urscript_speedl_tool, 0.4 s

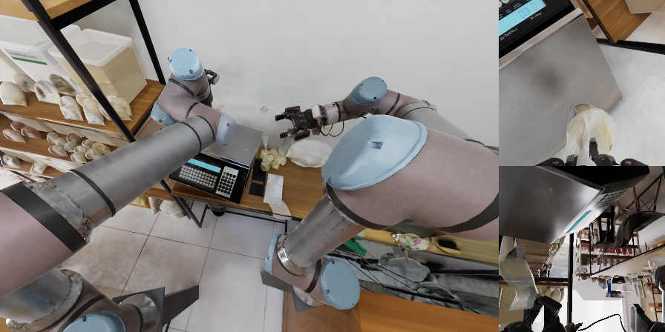R 151 467 478, -94 31 -11, 12 -1 -99, 87. L -128 501 591, 3 86 51, -58 -40 71, 2. Camera 884, 8 84 53, 100 -9 0

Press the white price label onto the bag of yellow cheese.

speedl(in_tool([0.000, 0.000, 0.000, 0.00, 0.00, 0.00]), a=5) # right
rq_move(0) # right
speedl(in_tool([0.021, 0.032, 0.038, 0.60, 0.25, -0.23]), a=5) # left
rq_move(254) # left
